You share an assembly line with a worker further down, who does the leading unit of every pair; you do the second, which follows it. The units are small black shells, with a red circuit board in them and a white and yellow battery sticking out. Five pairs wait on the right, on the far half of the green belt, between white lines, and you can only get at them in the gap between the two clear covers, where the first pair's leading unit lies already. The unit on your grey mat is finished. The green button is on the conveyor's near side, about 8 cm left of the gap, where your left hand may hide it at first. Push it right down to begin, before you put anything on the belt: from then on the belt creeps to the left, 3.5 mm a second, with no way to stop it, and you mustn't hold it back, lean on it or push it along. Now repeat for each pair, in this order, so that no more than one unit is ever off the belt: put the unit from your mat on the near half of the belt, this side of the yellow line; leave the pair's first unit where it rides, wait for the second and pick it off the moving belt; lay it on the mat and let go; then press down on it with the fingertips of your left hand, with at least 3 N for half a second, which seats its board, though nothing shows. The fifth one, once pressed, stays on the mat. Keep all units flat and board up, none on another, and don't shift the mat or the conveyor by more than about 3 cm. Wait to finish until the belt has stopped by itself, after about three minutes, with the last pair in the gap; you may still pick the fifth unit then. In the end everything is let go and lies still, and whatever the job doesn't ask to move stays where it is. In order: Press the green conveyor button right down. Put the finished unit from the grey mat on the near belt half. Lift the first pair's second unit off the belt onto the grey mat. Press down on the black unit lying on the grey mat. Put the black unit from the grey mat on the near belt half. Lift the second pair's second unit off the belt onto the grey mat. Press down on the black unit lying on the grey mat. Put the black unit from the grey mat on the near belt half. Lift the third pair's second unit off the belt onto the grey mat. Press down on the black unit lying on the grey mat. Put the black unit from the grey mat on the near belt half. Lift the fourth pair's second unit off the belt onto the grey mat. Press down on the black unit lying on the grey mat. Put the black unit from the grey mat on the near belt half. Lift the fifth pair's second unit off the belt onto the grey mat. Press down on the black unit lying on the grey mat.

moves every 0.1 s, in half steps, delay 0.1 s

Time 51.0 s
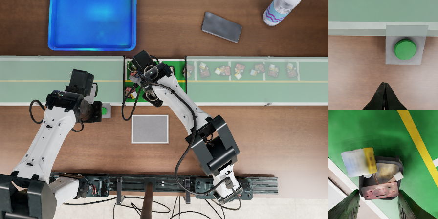C583 R503738291501600496558502581037 L445731273500600496600500499000

R502508504
R502506502
R502506502
R502506502
R502504502
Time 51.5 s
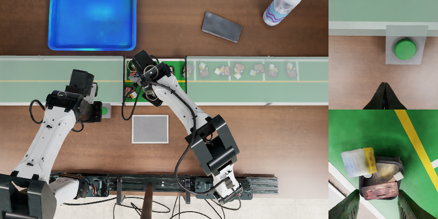C583 R503739291501600497558502582037 L445731273500600496600500499000

hold
hold
hold
R491478513507500505516
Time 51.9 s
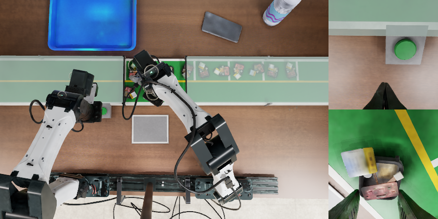C583 R503739292501600496558502582037 L445731273500600496600500499000

R484458524513502509516
R486444521513502509511
R486430521513500509500
R505416534508500505500
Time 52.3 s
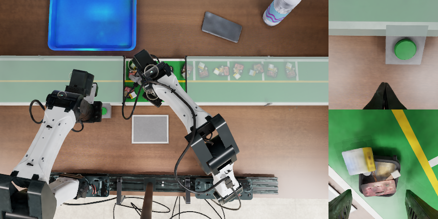C583 R503739292501600497558502582052 L445731273500600496600500499000

R524404544504502504500
R549406576508502505508
R567422594508500505508
R562456583504496504500
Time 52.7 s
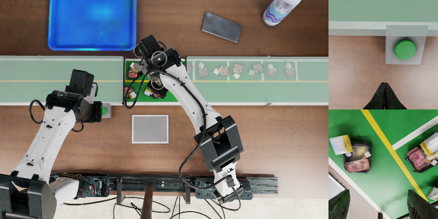C583 R509726300500600498560501580057 L445731273500600496600500499000

R548486564502494502500
R527510530498492500500
R515520509494492499500
R506514501496494498500
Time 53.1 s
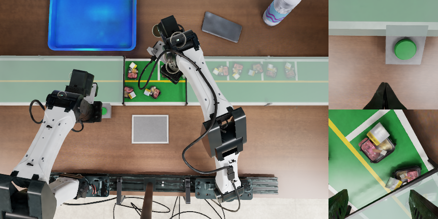C583 R518725310500600498560501580059 L445731273500600496600500499000

R502510500
hold
hold
hold
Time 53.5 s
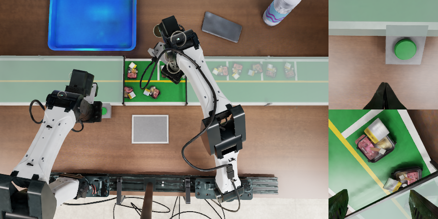C583 R519727310501600497558502581059 L445731273500600496600500499000

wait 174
R497492508502508502500
R492486519506518503500
R486486525506542503500
R481490532506564503500
R477502532502592504495
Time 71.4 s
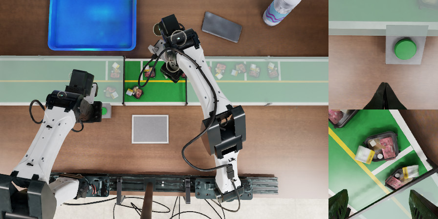C583 R518724311499600499566501575059 L445731273500600496600500499000

R475518532498614504495
R475526530496628504493
R473526533496636504500
R471524531496630504500
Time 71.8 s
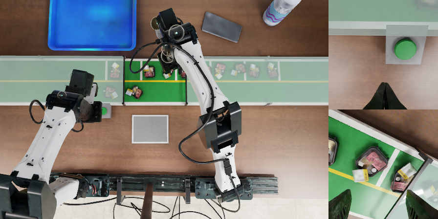C583 R516725316497600501595502532052 L445731273500600496600500499000

R472526529498622502500
R480530520498598500500
R483534514496578500500
R491538507496556498500
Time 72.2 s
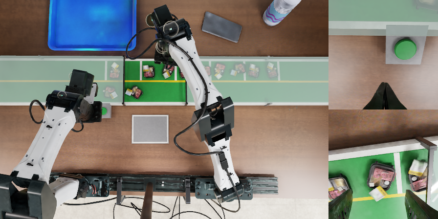C583 R512727319496600501597504478051 L445731273500600496600500499000

R496542502494540497500
R498538498496524496500
R496536500496514496500
R498534498496508496500
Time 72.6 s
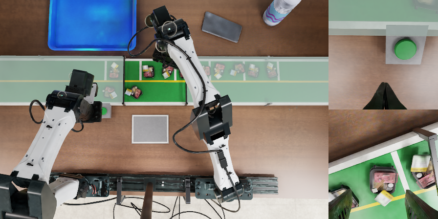C583 R512730319497600500592503460051 L445731273500600496600500499000

R498530500498506496500
R498530500498504496500
R498528500496504496500
R498526500
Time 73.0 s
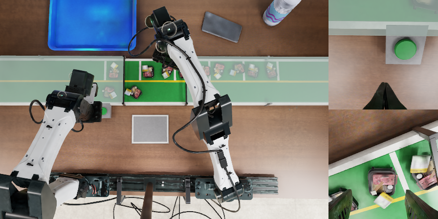C583 R512731318497600500591503458051 L445731273500600496600500499000

R496524500
R496518502
R496506504
R499498506
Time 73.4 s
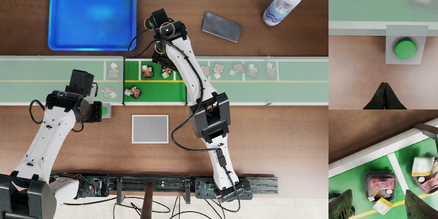C583 R511734318498600497590501457051 L445731273500600496600500499000

R499494506
R500494504
hold
hold
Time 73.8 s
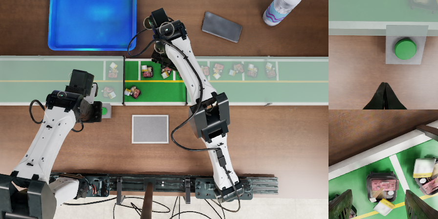C583 R511734318498600498590501457051 L445731273500600496600500499000

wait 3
R498506502502498500500
R496514502502496500500
R496522502500494500500
R498530496498494498500
R499536494498494496500
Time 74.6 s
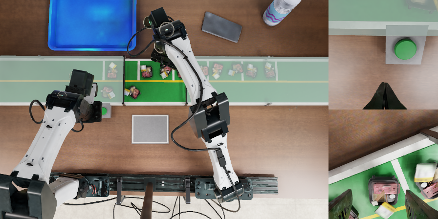C583 R510734320497600500590503457051 L445731273500600496600500499000

R501540490496494496500
R503538488494494497500
R505534488494494497500
R505528488494494497500
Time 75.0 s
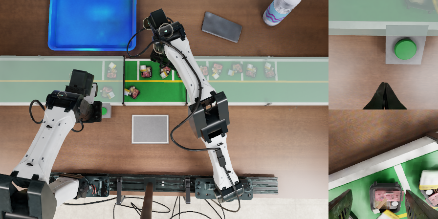C583 R510737320496600501590504457051 L445731273500600496600500499000

R505524488494494497500
R505522488496496496500
R505522490496496496500
R505520488496496496500
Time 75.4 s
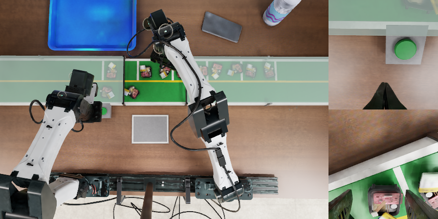C583 R510738320497600500590503458051 L445731273500600496600500499000

R503512492498496496500
R502508496
hold
hold
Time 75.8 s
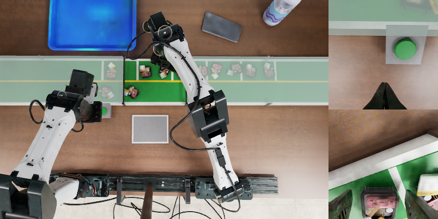C583 R510740319498600499591502459051 L445731273500600496600500499000

hold
R500500500500500500477
R500500500500500500477
R500500500500500500489
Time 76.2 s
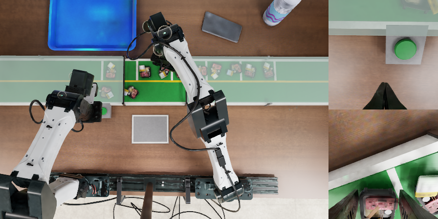C583 R510740319498600499591501459038 L445731273500600496600500499000

R500500500500500500491
R500500500500500500491
R500500500500500500491
R495476510506500503490
R492454519513500507490
R493448511508498505490
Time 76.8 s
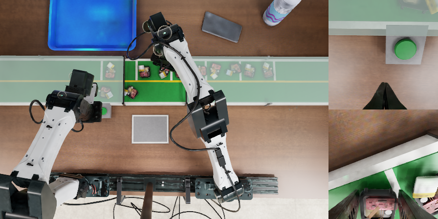C583 R510740319498600499591501459037 L445731273500600496600500499000

R496442500506496503490
R486428477506480503490
R476416454508464505490
R465414421508440505490
R457418403511424507490
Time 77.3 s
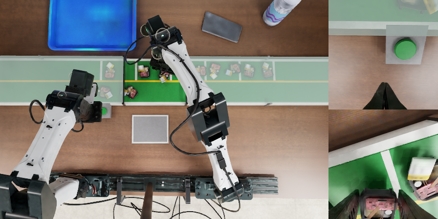C583 R509737313500600496595499470037 L445731273500600496600500499000

R455436396511416507490
R456454389508412505490
R458470389506410503490
R460478389506410503490
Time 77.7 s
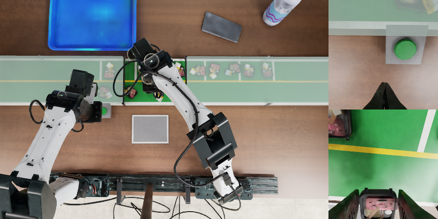C583 R503732297499600498600501506037 L445731273500600496600500499000

R458486391507410505490
R460490393507410505490
R461506401505416506490
R466518409504422504490
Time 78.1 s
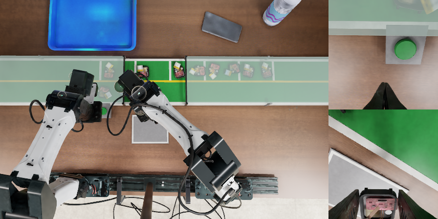C583 R495735275500600497582502557037 L445731273500600496600500499000

R478532434502442502490
R488540455500460500490
R494528482500478502490
R499522494500490502490
